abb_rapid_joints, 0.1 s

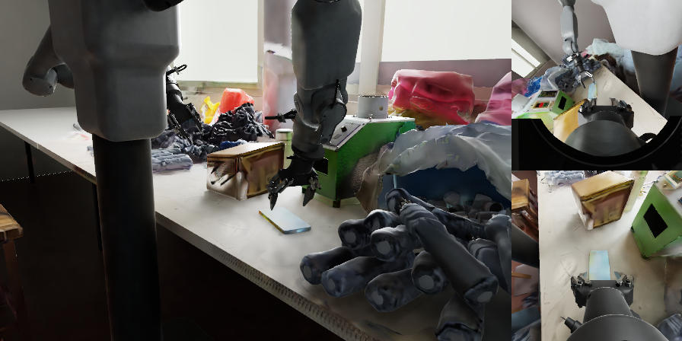R joints 60 9 -139 116 43 -14 -22, 298 -244 46, 14 45 -88, 95 -31 0, 88. L joints 79 -34 -24 -128 -1 -11 62, 230 69 187, -2 -83 -56, -84 31 -44, 40. Camera -348 -911 361, 61 75 -24, 78 -63 0
T_ROB_R: MoveAbsJ [60.0,8.8,-138.6,116.2,43.0,-13.6,-22.1], vmax, fine, tool0;
T_ROB_R: g_MoveTo 88.0;
T_ROB_L: MoveAbsJ [79.2,-33.5,-24.0,-128.0,-1.2,-11.2,62.5], vmax, fine, tool0;
T_ROB_L: g_MoveTo 40.5;

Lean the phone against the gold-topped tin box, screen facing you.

T_ROB_R: MoveAbsJ [59.2,9.1,-138.7,116.5,42.4,-13.1,-21.2], vmax, fine, tool0;
T_ROB_R: g_MoveTo 89.1;
T_ROB_L: g_MoveTo 40.0;
